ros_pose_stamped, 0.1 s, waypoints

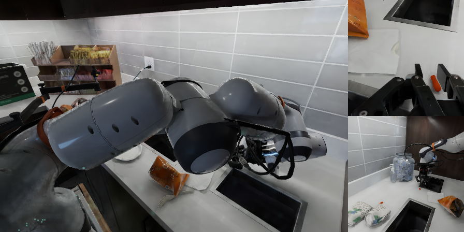R 584 -99 38, -32 80 -51, 93 36 -2, 28. Camera 43 -365 569, 60 64 -48, 72 -69 -2
pose: {position: {x: 0.5838, y: -0.0994, z: 0.0383}, orientation: {x: -0.497, y: -0.712, z: -0.272, w: 0.414}}
gripper: {position: 0.0280}

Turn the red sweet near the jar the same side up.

pose: {position: {x: 0.5971, y: -0.0960, z: 0.0336}, orientation: {x: -0.491, y: -0.706, z: -0.292, w: 0.419}}
gripper: {position: 0.0283}
